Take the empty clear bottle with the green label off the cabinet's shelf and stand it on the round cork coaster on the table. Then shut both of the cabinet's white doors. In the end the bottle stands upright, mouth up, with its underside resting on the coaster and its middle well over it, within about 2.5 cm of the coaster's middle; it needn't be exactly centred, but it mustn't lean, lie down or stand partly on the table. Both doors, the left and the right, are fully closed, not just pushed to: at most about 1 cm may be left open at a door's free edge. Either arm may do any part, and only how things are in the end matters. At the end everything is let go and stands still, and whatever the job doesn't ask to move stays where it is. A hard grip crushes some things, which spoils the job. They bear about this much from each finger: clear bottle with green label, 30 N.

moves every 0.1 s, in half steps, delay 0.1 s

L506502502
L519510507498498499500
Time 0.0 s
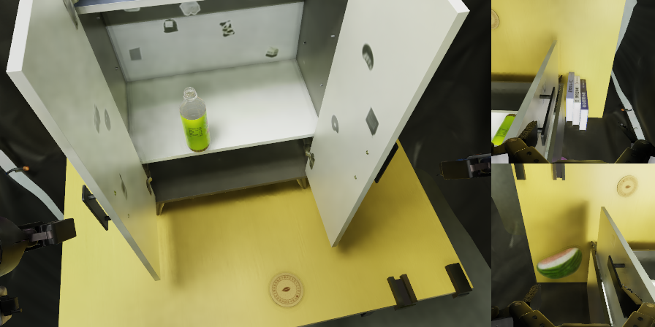C558 R593647337491587548401499484088 L419643310495586550401503485087

L540522512496496501500
L560534517495496502500
L578542520495496502500
L591544518497494503500
L602546518499492504500
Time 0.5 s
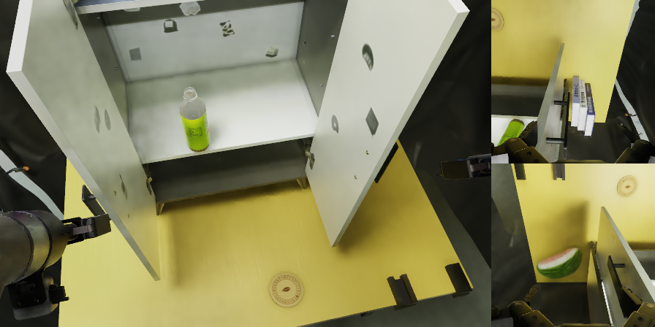C558 R593647337491587548401499484088 L431650313492588547402501482087

L610544514502494505500
L611540511506496506500
L611534504509498505500
L606528500513498505500
L597522497514498503500
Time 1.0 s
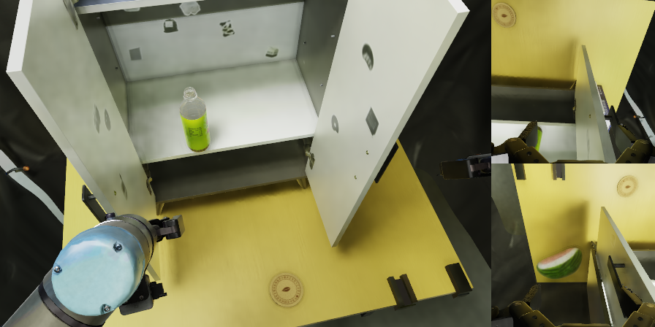C558 R593647337491587548401499484088 L456659316487586550403498478087

L583516494515500501500
L563512495511500500500
L540508495506502500500
L518504498
hold
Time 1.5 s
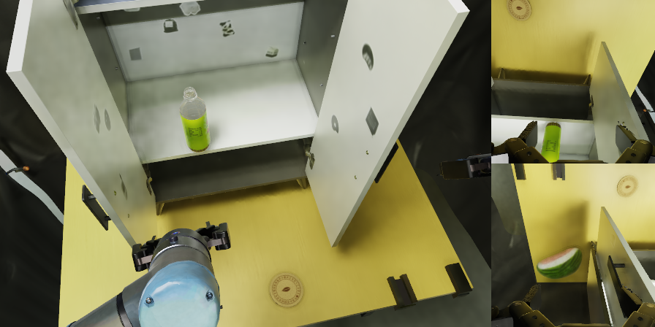C558 R593647337491587548401499484088 L471662315487581557403500478087

hold
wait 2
L504498508
L516494531
L531486567501498498500
L543488605
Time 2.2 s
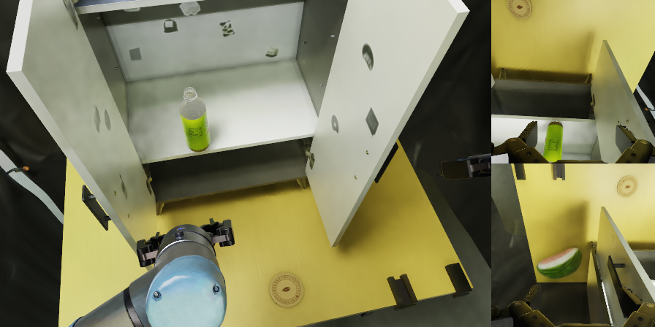C558 R593647337491587548401499484088 L473661318486581557402499478087

L545494640503496499500
L536508669
L518522690504496499500
L496538699506496500500
L476550694508496503500
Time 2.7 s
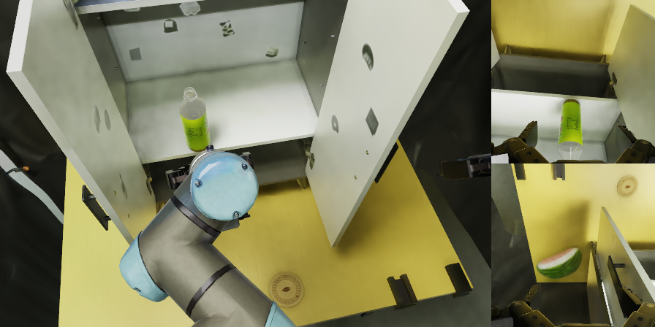C558 R593647337491587548401499484088 L481663353485580559403500475087

L461556671508498503500
L458550634506498502500
L467534584
L486514538
L496502511
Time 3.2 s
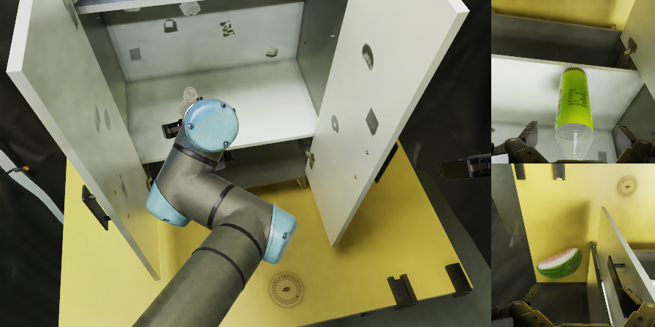C558 R593647337491587548401499484088 L474673385483577562404500473087

hold
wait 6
L497504508
L496508518
L494512523
L496514524
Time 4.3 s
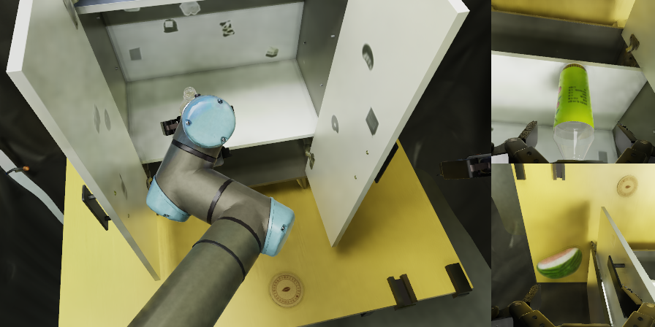C558 R593647337491587548401499484088 L473674387483577562404500473087

L494514523
L495512526499498502500
L493512525
L493512525
L491512524
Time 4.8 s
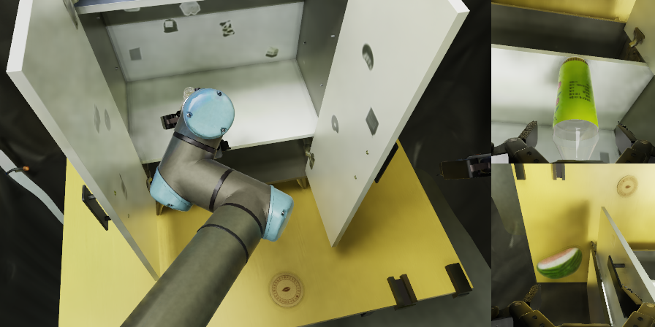C558 R593647337491587548401499484088 L472677393482577562404499473087

L493510525
L493510525
L493510525
L494508523
L494508521
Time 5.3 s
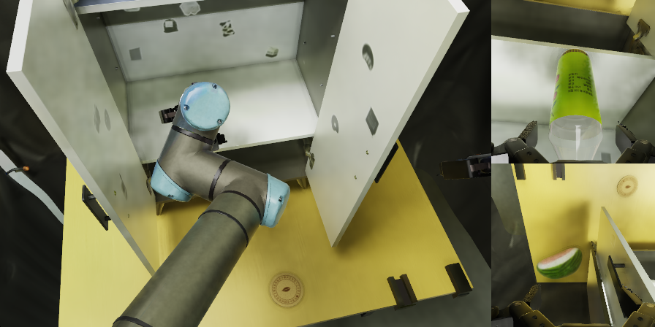C558 R593647337491587548401499484088 L470679399482577562404499473087

L496506518
L497506514
L498502506500500500475
L499500502500500500475
L500500500500500500476
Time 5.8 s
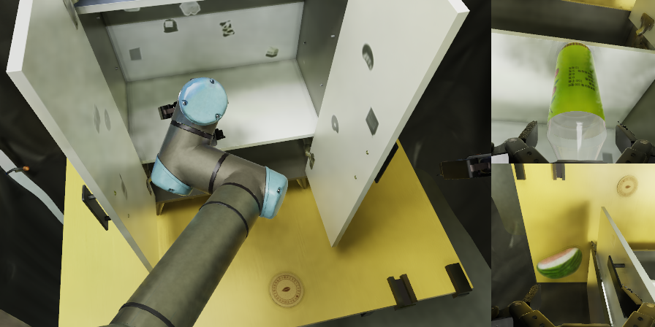C558 R593647337491587548401499484088 L469681402482577562404499473079

L500500500500500500492
hold
L500498500
L501486498
L501472496
L506454479
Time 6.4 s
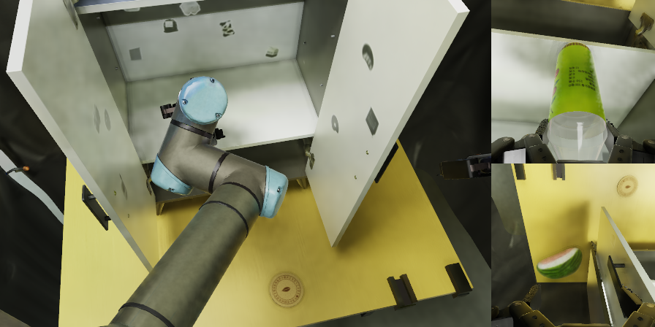C558 R593647337491587548401499484088 L469679402482577562404499473063

L511446464
L518440438
L523444425
L524446417
L524450422
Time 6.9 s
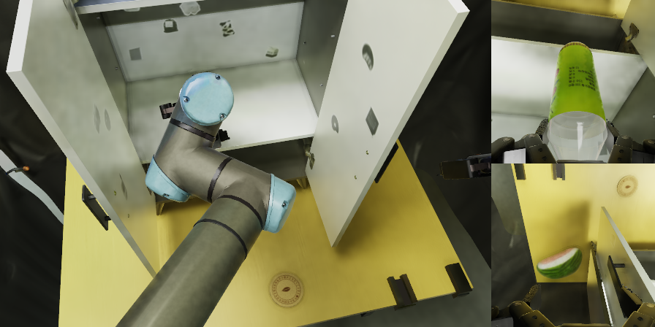C558 R593647337491587548401499484088 L472667391482577562404499473063

L520456433
L517460440
L509478465
L504492484
hold
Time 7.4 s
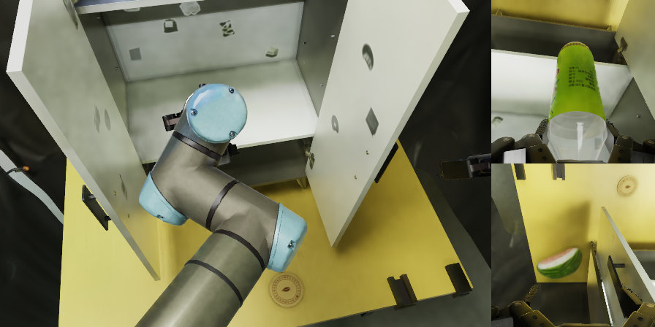C558 R593647337491587548401499484088 L476659378482577562404500473063

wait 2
L517520500
L561570497498502499500
L619640484496504499500
L664706458496506499500
L686750423496506499500
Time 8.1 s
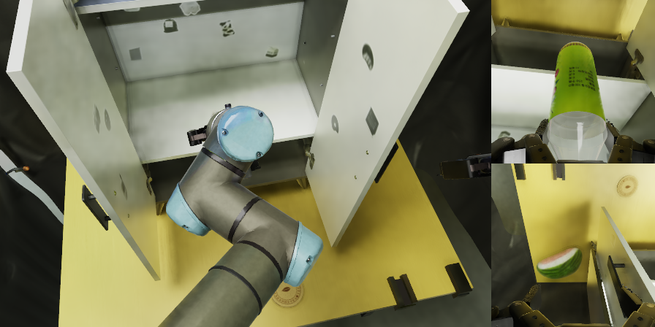C558 R593647337491587548401499484088 L490675376483578561403500474063

L620670439
L609676416498506499500
L604694385502508501500
L590670394500506500500
L561646390502506501500
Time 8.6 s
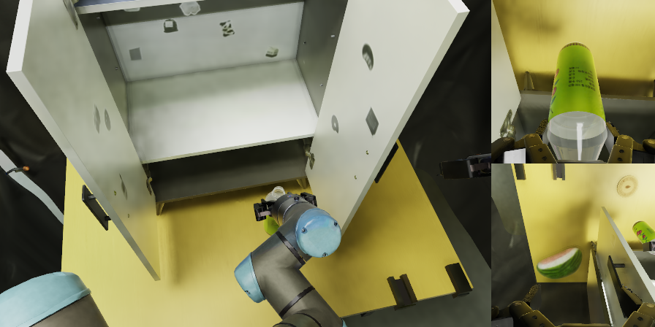C558 R593647337491587548401499484088 L520723355487578561402500479063

L544642380502506501500
L541672347504510501500
L514618386504506499500
L503570429
L500528470
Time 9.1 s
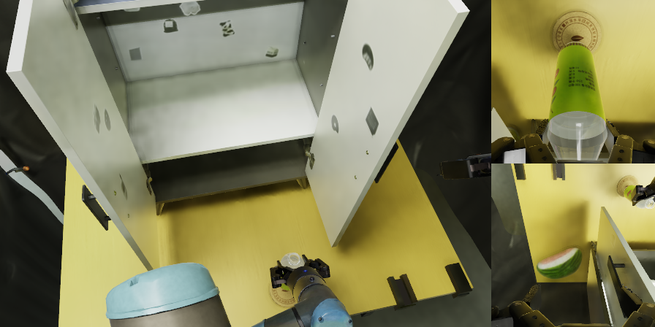C558 R593647337491587548401499484088 L528753329490577563401500484063

L501506492
hold
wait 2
L499508504
L498516506
L497524508
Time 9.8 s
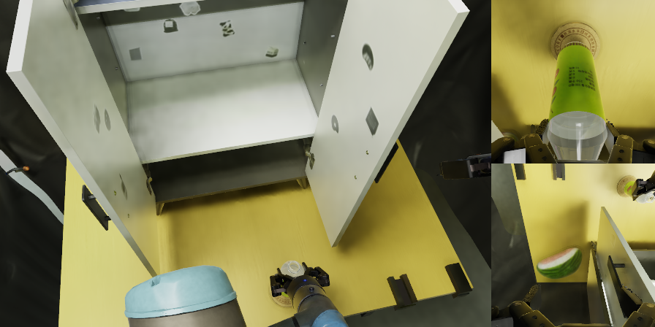C558 R593647337491587548401499484088 L528756327490577563401500484063

L500522506
L501520504
L499518502
L499514502
L499510502
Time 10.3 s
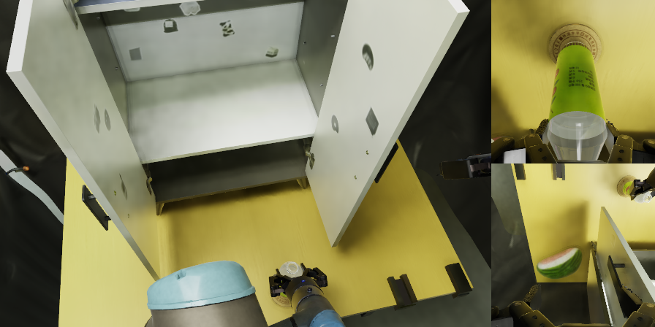C558 R593647337491587548401499484088 L528760328490577564401500484063

L499506502500500500524
L500502500500500500524
L500500500500500500524
L500498500500500500511
L502482494
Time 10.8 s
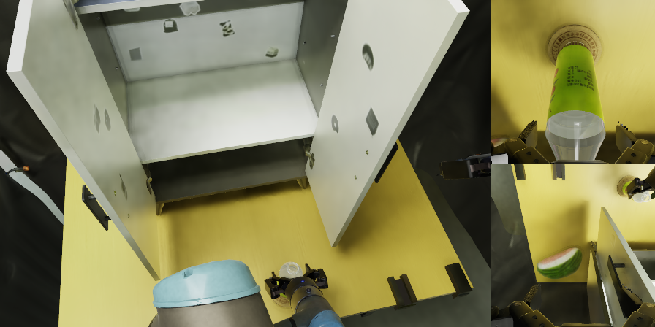C558 R593647337491587548401499484088 L528761328490577563401500484087

L503466486498500499500
L503438474496500501500
L504422465492500499500
L488400462492500499500
L473394463492500497500
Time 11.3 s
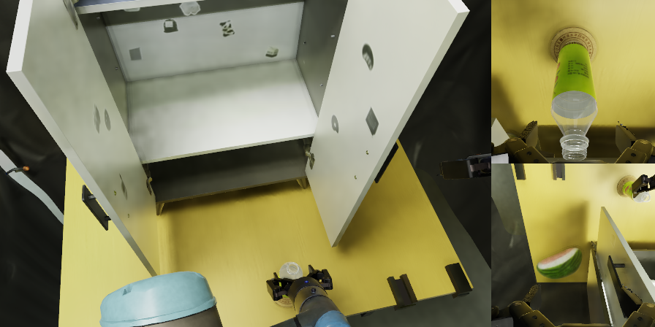C558 R593647337491587548401499484088 L528752324489578562401499484087

L446396474494502498489
L431404484494502498489
L415412493494500500482
L413412494494498500492
L410414495496500501486
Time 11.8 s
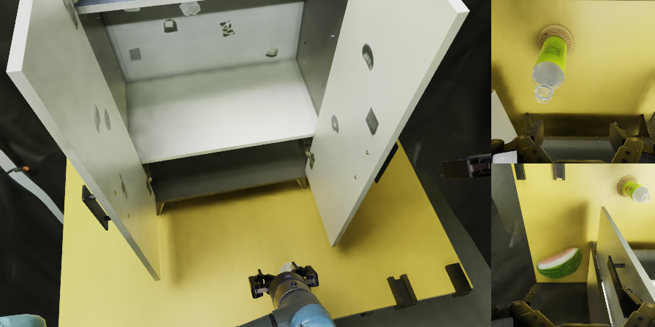C558 R593647337491587548401499484088 L514727318491582557401500485073

L410414495496500499492
L411416493496502499485
L411418493496500499492
L409418492496502499485
L409416492496502499492
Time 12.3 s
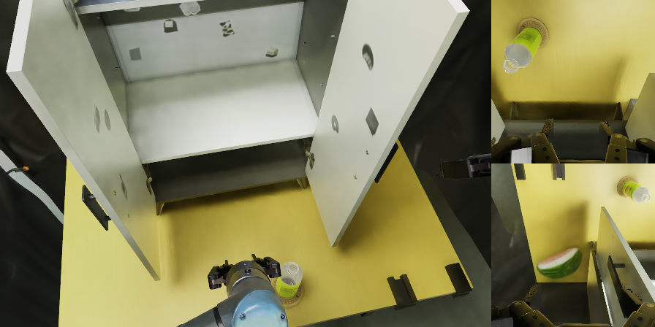C558 R593647337491587548401499484088 L493707317491583555401500485054

L408416490496504499484
L409418488498504499492
L407420487500506500484
L407420485500508500492
L406422485500508500484
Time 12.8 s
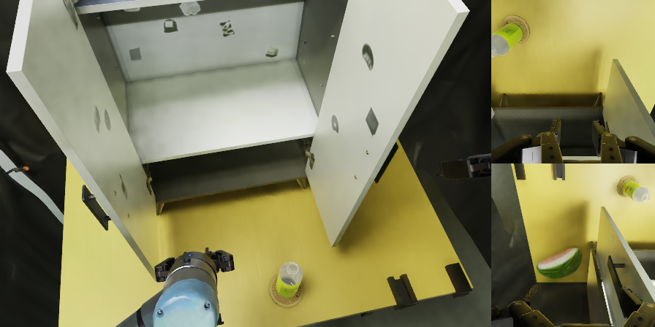C558 R593647337491587548401499484088 L474691315493584554401500488039

L406422483500508500492
L404424482500510500484
L405424480500510500491
L404424482500510500484
L404424482500510500491
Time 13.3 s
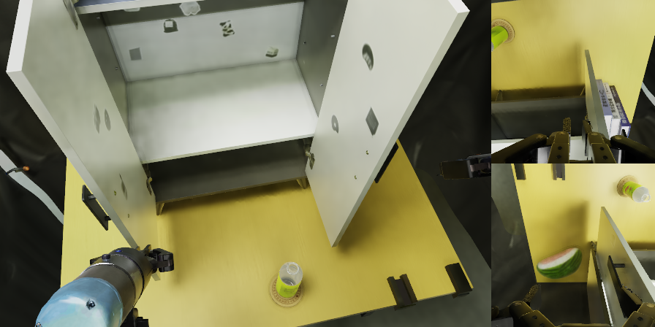C558 R593647337491587548401499484088 L452673311497584554400500495015

L403424486502514501487
L403424490503518499494
L410428501504520499493
L416434508504522499500
L432444511504522499500
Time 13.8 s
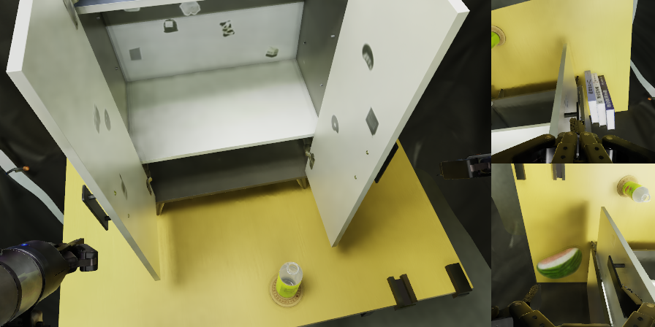C558 R593647337491587548401499484088 L429654309505583555400500509001

L441452510504520499500
L468472507503512499500
L486490503
hold
hold
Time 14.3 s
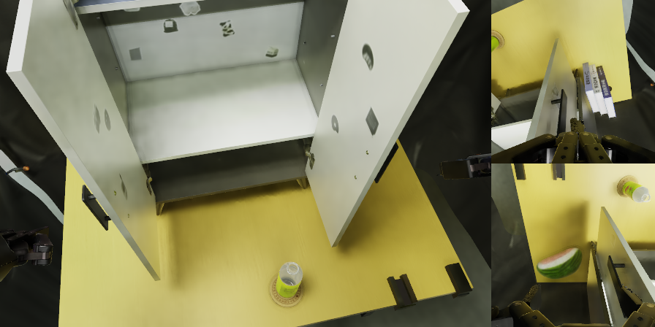C558 R593647337491587548401499484088 L419647310511582556402500519000

hold
R495492509503494499490 L501492509502504501500
R489486517505488498490 L500486517504508499500
R481472534511476500471 L501472532507514498500
R476466542512470502481 L502466541508516496500
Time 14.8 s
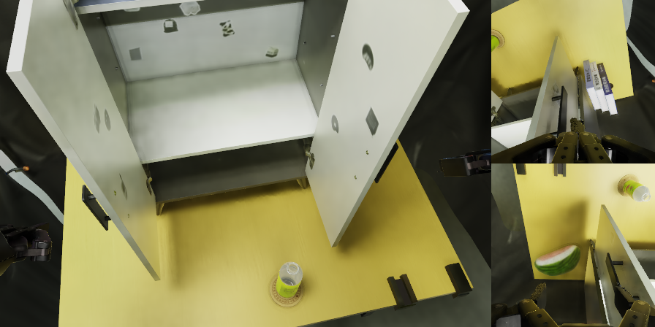C558 R592646338490587549402500480078 L419646312512581557402500521000

R469460550513464505463 L503458550510520497500
R464458551513464505479 L504456553510522497500
R462456552514462507467 L507454556511524498500
R460456551514460507483 L509456557510524495500
R459456553512460509474 L509456557510524495500
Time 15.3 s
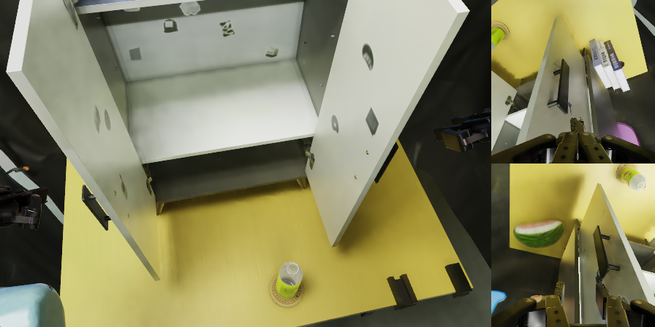C558 R584636350471580553412500452032 L421636324525576560408500538000

R456456552512460509488 L510454555510522495500
R456456552511462510482 L514454556510522495500
R454456549511462510492 L516456555511522493500
R452456549511462510489 L518456556509524493500
R453458547511462510495 L517458553508522495500
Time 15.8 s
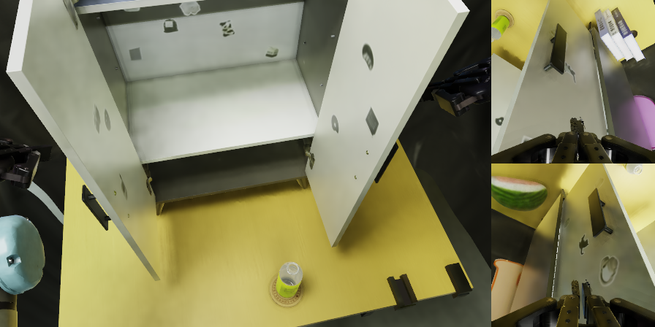C558 R574626362449572548431500427006 L424626337539570560416500554000

R457464542509468510495 L516462549506520496500
R462468535507472509500 L515468542506516496500
R469476527504478508500 L512476532506514496500
R475480523502482507500 L510480525506510496500
R487490512501490504500 L506490513503506499500
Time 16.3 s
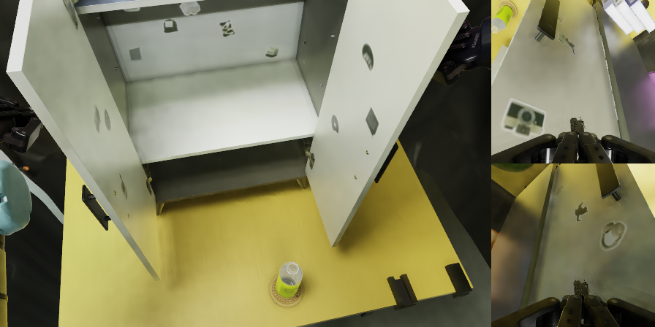C558 R566618370435565539449500414001 L427618346549565558424500565000

R484496503 L514494507
R478500496 L522500504
R469500493500504500500 L531498503500496500500
R469498491500508500500 L532500501500492500500
R469500491500510500500 L533500502500490500500
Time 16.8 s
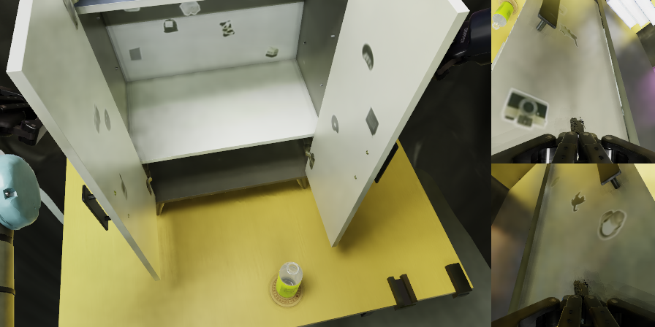C558 R561617371432564536452500412001 L431617348551564557425499567000

R469500491500510500500 L533500503500488500500
R469500493500512500500 L533500503500488500500
R469498493500512500500 L530500505500488500500
R468498495500512500500 L530500507500490500500
R470500495500512500500 L530500507500488500500
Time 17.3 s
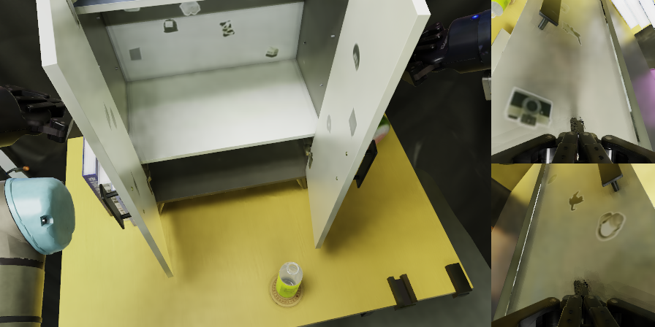C558 R553617369436564543444500417001 L438617349544564562419499559000

R469500497500512500500 L531498507500488500500
R468500499500512500500 L531498509500488500500
R468500501500512500500 L530500511500488500500
R468500501500512500500 L529500513501488498500
R470500502500512500500 L529500513501488498500
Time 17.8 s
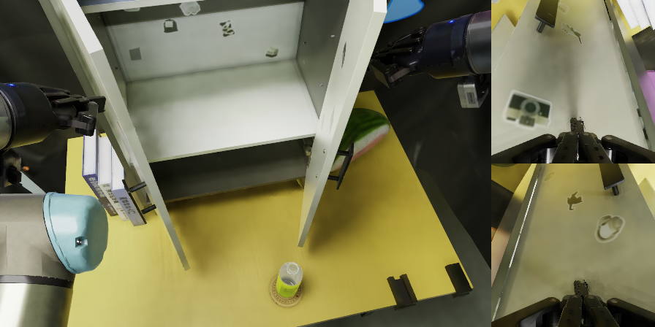C558 R546617369441564549436500423001 L445617351538564566414499550000

R469500504500512500500 L529500515500490500500
R470500506500512500500 L529500515500490500500
R468500505500512500500 L526500516500488500500
R469502508500512500500 L525500518500488500500
R469502510500512500500 L525500518500488500500
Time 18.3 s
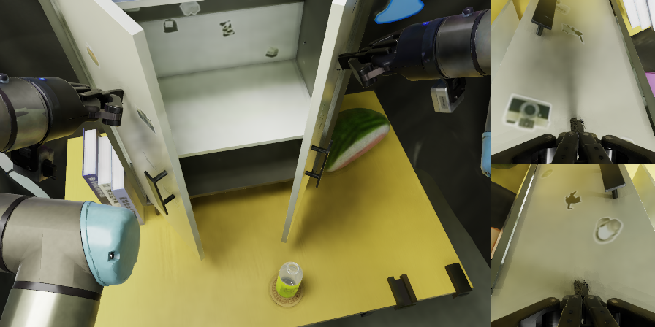C558 R539617370446564555429500430001 L451617355532564570409500542000

R470502512500512500500 L525500520500488500500
R472502511500512500500 L524498522500488500500
R472502513500512500500 L523500523500488500500
R474502514498510499500 L523498523500490500500
R472502518498510499500 L521498525500488500500
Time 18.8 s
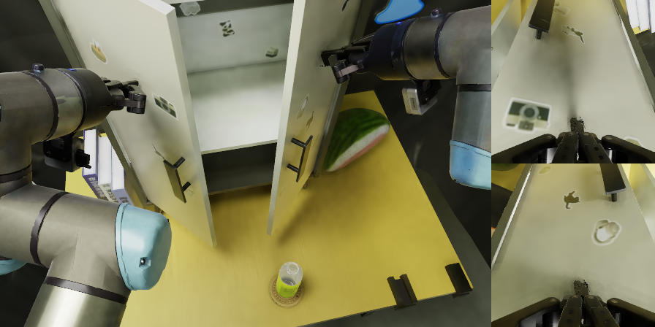C558 R533617373452564560422500437001 L456617359525564572406500533000

R474500518500512500500 L519498524500488500500
R474500518502512501500 L518500526500488500500
R474500518500512500500 L518498526500490500500
R475500521500512500500 L518498528500490500500
R475500521500512500500 L518498528500488500500
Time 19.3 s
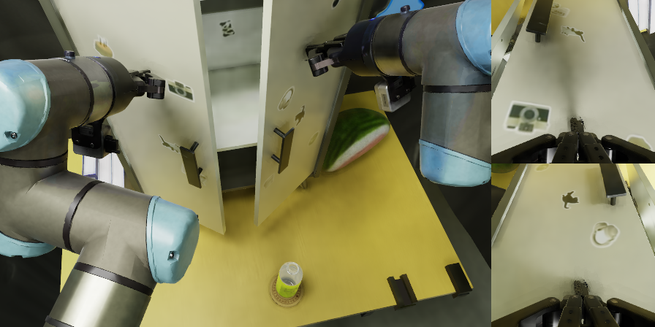C558 R528617376457564563418500443001 L460617365519564574403500526000

R479500522500512500500 L515500529500488500500
R479498522500512500500 L515500529500488500500
R478498524500512500500 L511500529500488500500
R478498524500512500500 L512500530500488500500
R480500527500510500500 L511500529500488500500
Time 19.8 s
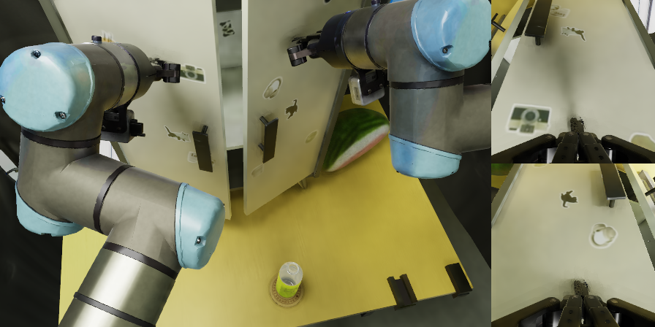C558 R522617382464564567412500452001 L463617372511564576401500515000

R482500525500510500500 L509500529500490500500
R485500522500510500500 L506498524500490500500
R488500521500510500500 L504498523500492500500
R501488498500506500540 L503488497500494500540
R511478476500502500540 L501478475500498500540
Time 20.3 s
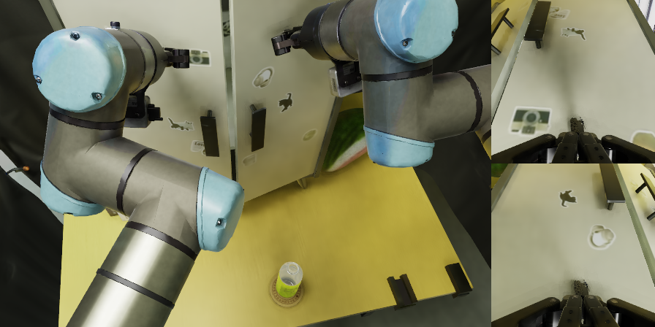C558 R519617386469565570409500459001 L465617377506564576400500508000

R524460447500500500540 L498460442500500500540
R528450434500500500540 L496452428500500500540
R530446428500500500540 L495446420500500500540
R530448430500500500540 L496448424500500500540
R526454441502500501532 L495454437500500500535
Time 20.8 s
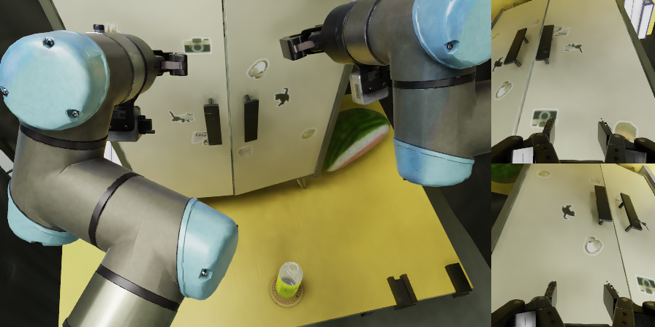C558 R524608374470565570408500460062 L464608364505564576400500507058

R522460451502500501519 L498460446500500500522
R512478472500500500506 L500478470500500500509
R506492489 L500490487
hold
hold
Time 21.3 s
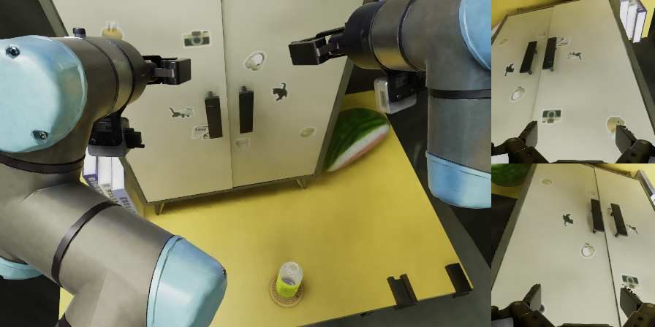C558 R527602366470565570408500460088 L464602355505564576400499507087

hold
hold
hold
hold
hold
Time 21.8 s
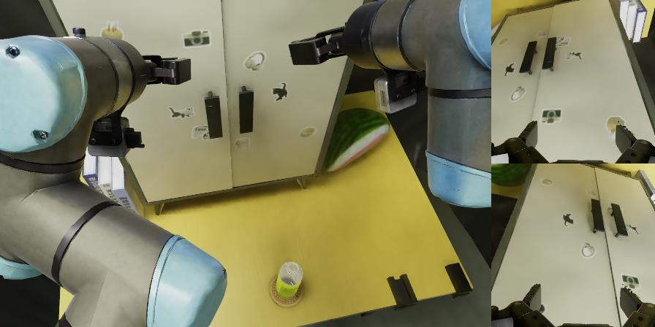C558 R527602366470565570408500460088 L464602355505564576400499507087

hold
hold
hold
hold
hold
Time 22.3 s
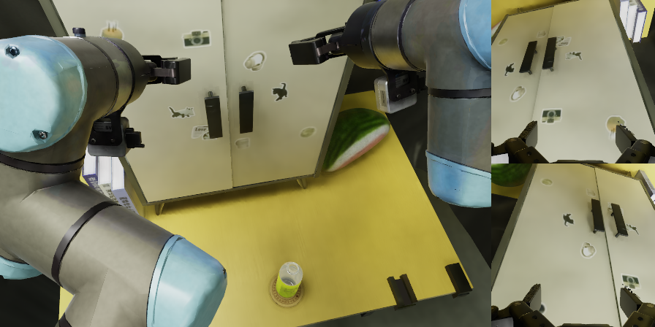C558 R527602366470565570408500460088 L464602355505564576400500507087

hold
hold
hold
hold
hold
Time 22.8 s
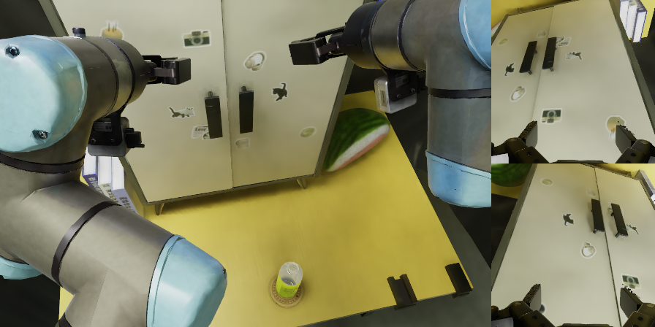C558 R527602366470565570408500460088 L464602355505564576400500507087

done
